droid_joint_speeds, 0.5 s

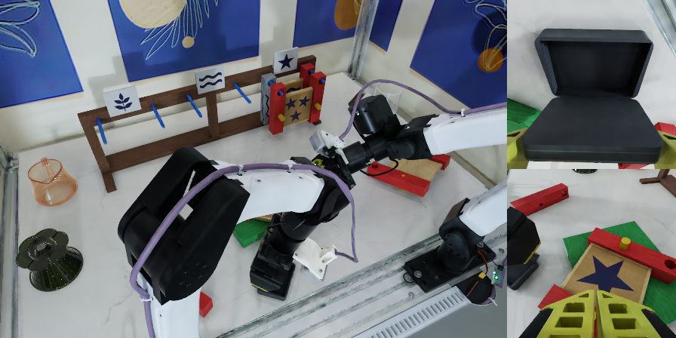R joints 25 71 33 -2 -42 -33, 237 -68 130, 21 85 -48, 97 -22 5, 0. L joints -71 97 65 -66 -16 62, 131 76 65, 21 23 -95, -72 69 0, 82. Camera -200 257 693, 65 -29 -70, -41 -91 0

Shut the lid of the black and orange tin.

[0.00, 0.00, 0.00, 0.00, 0.00, 0.00, 1.00, -0.24, 0.36, 0.21, -0.27, -0.27, -0.39, 0.17]
